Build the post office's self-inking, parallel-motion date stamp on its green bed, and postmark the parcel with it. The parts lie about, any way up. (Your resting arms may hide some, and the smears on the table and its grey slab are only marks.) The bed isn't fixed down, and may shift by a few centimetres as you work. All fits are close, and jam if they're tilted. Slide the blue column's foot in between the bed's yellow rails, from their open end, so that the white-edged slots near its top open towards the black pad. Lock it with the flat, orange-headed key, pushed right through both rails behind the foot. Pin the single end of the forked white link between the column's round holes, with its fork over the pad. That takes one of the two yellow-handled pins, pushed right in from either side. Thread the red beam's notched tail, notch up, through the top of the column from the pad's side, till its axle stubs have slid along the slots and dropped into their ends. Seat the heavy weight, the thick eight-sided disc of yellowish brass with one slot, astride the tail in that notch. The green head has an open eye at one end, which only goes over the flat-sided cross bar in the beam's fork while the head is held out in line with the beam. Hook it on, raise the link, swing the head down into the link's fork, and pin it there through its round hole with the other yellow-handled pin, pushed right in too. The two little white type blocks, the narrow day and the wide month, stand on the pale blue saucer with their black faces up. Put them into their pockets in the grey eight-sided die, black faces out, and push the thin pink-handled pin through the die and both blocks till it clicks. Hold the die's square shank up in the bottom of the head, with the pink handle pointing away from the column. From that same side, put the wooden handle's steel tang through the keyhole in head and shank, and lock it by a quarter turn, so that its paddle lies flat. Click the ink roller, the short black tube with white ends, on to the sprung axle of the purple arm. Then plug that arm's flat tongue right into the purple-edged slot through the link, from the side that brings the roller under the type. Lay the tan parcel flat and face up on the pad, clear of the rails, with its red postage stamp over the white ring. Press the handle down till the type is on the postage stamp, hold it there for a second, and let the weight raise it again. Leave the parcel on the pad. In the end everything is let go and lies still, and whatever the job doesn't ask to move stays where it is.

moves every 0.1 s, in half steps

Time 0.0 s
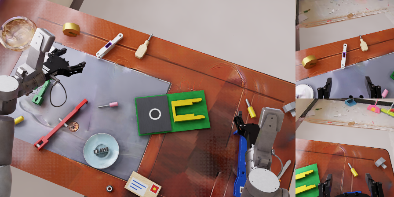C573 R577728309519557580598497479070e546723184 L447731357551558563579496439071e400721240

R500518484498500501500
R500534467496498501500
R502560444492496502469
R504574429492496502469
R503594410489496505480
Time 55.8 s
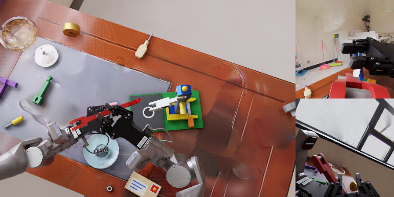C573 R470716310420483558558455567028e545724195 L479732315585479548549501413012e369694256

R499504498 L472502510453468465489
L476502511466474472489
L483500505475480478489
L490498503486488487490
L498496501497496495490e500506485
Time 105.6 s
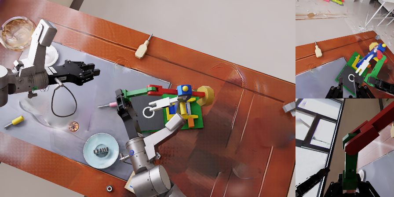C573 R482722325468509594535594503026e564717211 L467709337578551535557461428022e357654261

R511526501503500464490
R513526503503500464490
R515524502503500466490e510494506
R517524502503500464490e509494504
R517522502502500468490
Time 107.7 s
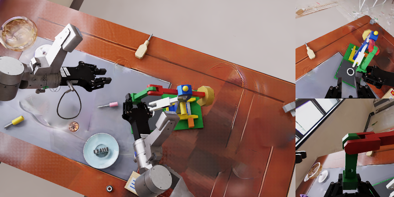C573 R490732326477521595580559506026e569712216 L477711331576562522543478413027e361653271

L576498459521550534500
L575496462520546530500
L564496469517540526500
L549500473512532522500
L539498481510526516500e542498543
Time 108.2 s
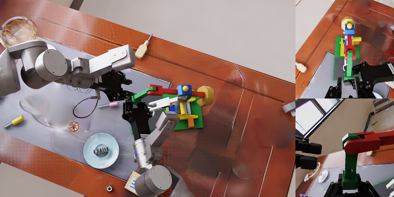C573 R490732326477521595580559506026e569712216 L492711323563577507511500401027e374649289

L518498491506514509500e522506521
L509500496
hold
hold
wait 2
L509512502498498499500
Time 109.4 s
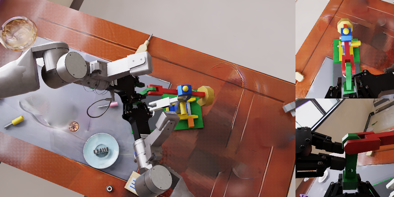C573 R490732326477521595580559506026e569712216 L500717323563578505507501400027e382652295

L514522498
L515520500
L510516499
L506510498
L502506499498500499473
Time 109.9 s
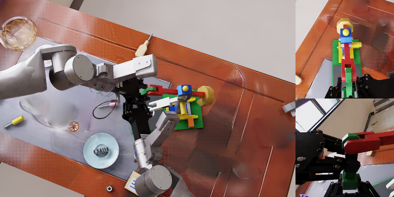C573 R490732326477521595580559506026e569712216 L503720323563578505507500400022e384653297

L500504500498500499473
L499502498498500501485
L498502501500498500489
L498502501500498500489
L498502501500500500489
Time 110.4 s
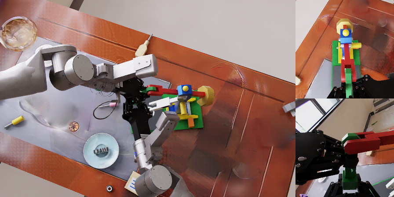C573 R490732325477521595580559506026e569712216 L503721323563577505508500400012e384653297

hold
hold
hold
hold
R500500500500500500514
R500500500500500500512
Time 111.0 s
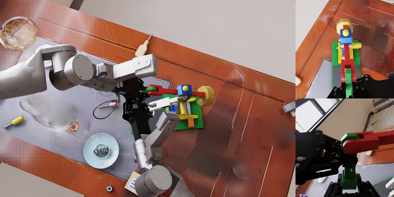C573 R490733326477522595580559506032e569712216 L503721323563577504507500400012e384653297

R498498501502498499509
R494494500
R498496501
R498494501
R496494501
R496492501
R496492501
R496492501
R496492501
R496492501
R496494501
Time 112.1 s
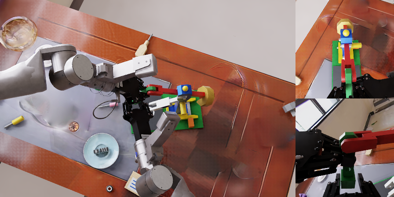C573 R490733325477521595581559507036e570712216 L503721323563577505508500400012e384653297

R496494501
R498496501
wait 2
R502494485
R506490469
R513498455
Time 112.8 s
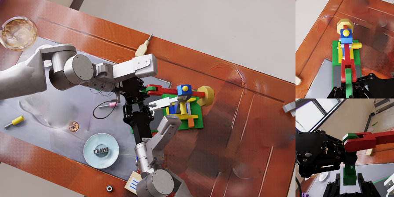C573 R491731322477520595580559507036e571712213 L503721323563577505508500400012e384653297

R517500448500502500500
R534528466505510505463
R548556487509514510463
R565588495510518508476
R574594499515522509500e468526457
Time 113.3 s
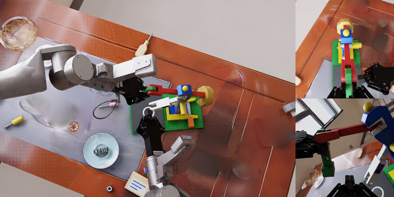C573 R503740317486509599577564505000e572713205 L503721323563577505508500400012e384653297

R568590499511520510500e460528465
R559582497508518508500
R545562498508514506500
R533550500505512505500
R516526500502506501500
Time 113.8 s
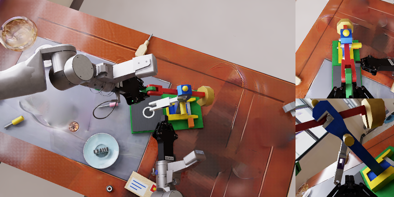C573 R515755317499500600573568501000e564718201 L503721323563577505508500400012e384653297

R504512499
Re494504491
Re494504491
hold
hold
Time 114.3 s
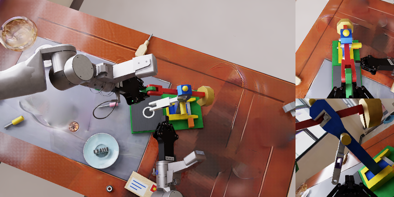C573 R515756317499500600573568501000e563718201 L503721323563577505508500400012e384653297

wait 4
R501498518
R500498537
R503492549
R503492549502498499500
R500482533
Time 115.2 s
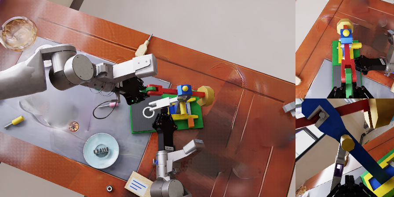C573 R515755326498500600573568502000e561719205 L503721323563577505508500400012e384653297

R500472515e499500498
R491466504e499502490
R489472499
R489470499
R489468499
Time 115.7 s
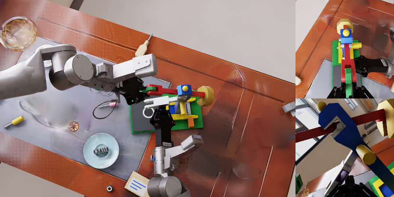C573 R512748327498500600573568502000e561719204 L503721323563577505508500400012e384653297

R493468498
R494466500
R500464500
R502464501
R507464502
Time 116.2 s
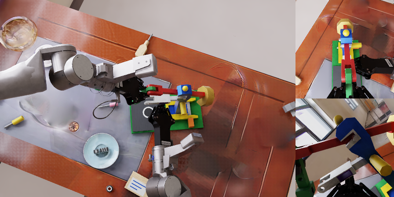C573 R511741326498500600573568502000e563718204 L503721323563577505508500400012e384653297

R509464502
R507476502
R504490501
R502496501
hold
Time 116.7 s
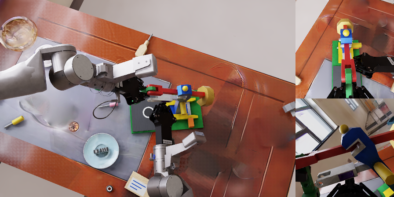C573 R512737327498500600573568502000e565717204 L503721323563577505508500400012e384653297

hold
hold
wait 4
L501500498499498490490
L502500499497496480490
L502502499498498478490
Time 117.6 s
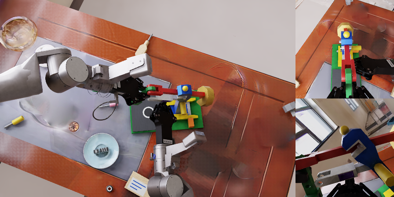C573 R512737327498500600573568502000e565717204 L503721323570571505509498400012e381655295

L504502499502500477490
L504500499502500477490
L504502499500498475490
L506502498502498475490
L504502501502500477490
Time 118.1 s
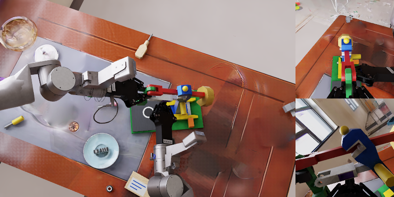C573 R512737327498500600573568502000e565717204 L505721323584554506509498400012e376659291

L504500501502500477490
L504500501502498477490
L504500501502498475490
L504500501502500475490
L504500501502500477490
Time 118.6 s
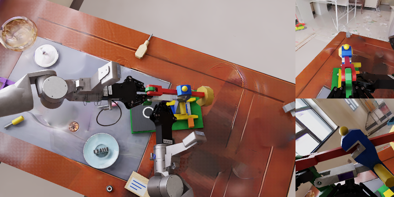C573 R512737327498500600573568502000e565717204 L506721323594534507509498400012e375663289

L507500502502500477490
L504500501500500485490
Le499512496
hold
hold
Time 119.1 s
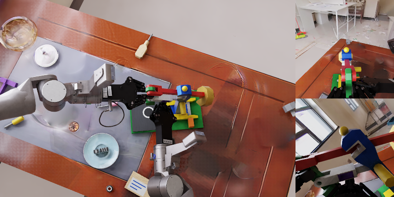C573 R512737327498500600573568502000e565717204 L507721323596526508508498400012e376667289

hold
hold
L498500501500500500514
L498500501500500500508
L501498502500500500505
L502496501
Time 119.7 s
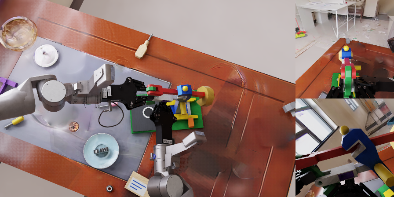C573 R512737327498500600573568502000e565717204 L506721323596526507508498400020e376667289

L502494501
L502494501
L502494501
L502494501
L502494501
L502494501
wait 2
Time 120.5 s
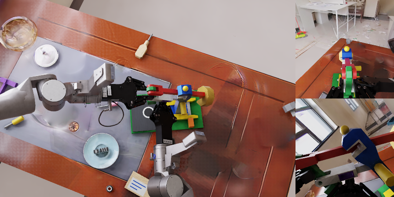C573 R512737327498500600573568502000e565717204 L507721323596526508508498400020e375666288

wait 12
L481496497
L460490496
L438494500507498504500
L429500498515498509500
L410520497539500521513
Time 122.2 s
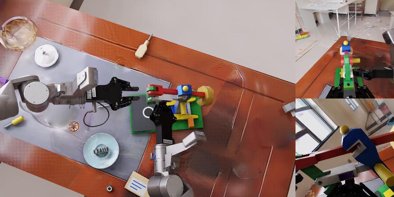C573 R512737327498500600573568502000e565717204 L494720322595530510507509401022e368662280

L396538499563500533513
L384548500570504539508
L379550495574510545500
L375552496572516547500
L375552496569522550500
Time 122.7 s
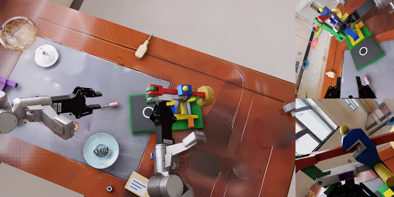C573 R512737327498500600573568502000e565717204 L464732321581552527480569431031e357653262

L375550498568532552500
L377550495564540553500
L378550499556546554500
L380548499550552555500e498468478
L383542502543558553500e502472491
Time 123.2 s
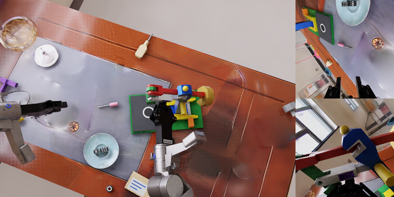C573 R512737327498500600573568502000e565717204 L434744320564572528426567496031e354647251

L385546495535562553500
L390542500528564552500
L396540499524566552500
L403536501519568549500
L406536498511570549500
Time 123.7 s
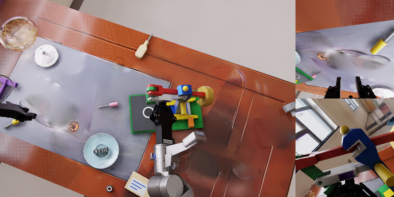C573 R512737327498500600573568502000e565717204 L407755318537592514423522560031e355645253

L418532501508564545500
L428528501504558540500
L445522496502544531500
L460518496500532523500
L478510495499516511500
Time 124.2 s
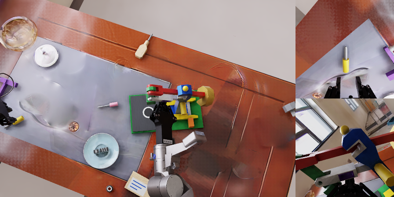C573 R512737327498500600573568502000e565717204 L391761318513599507452500588031e356648258

L496504499
hold
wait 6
L504516499
L510532497
L512538497500502500500
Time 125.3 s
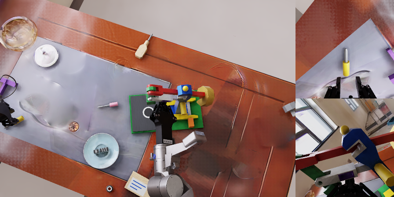C573 R512737327498500600573568502000e565717204 L392765318513599507453500588031e356650260

L510538497
L506534498
L503528497
L500526500
L501526502
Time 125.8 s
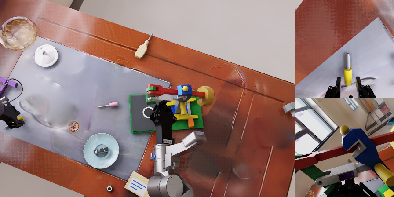C573 R512737327498500600573568502000e565717204 L394773319513599507453500588031e357653263

L500518500
L499510498
L500506500502500499475
L500504500502500499475
L498502499500500500486
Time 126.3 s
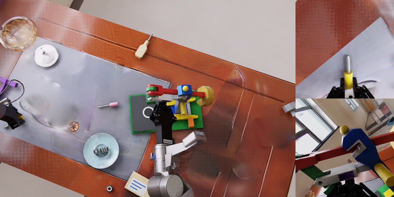C573 R512737327498500600573568502000e565717204 L394775319513599507453500588016e358654264

L498500499500500500491
L498500499500500500491
L498500499500500500491
hold
L497502497
L497502497
L497502497
L497502497
L497502497
L497500497
hold
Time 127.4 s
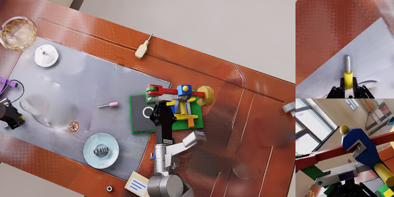C573 R512737327498500600573568502000e565717204 L394775319514599508453500588016e358654264

hold
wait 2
L498480501
L500462500
L522446513496496493490
L546442519492492486490
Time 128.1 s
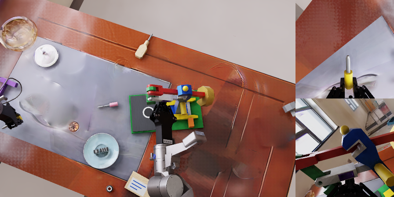C573 R512737327498500600573568502000e565717204 L396768317516599503451505587016e357652263

L580446530487486473490
L607452536480480462490
L621454542478476456490
L623454542476476457490
L624454539474476457490
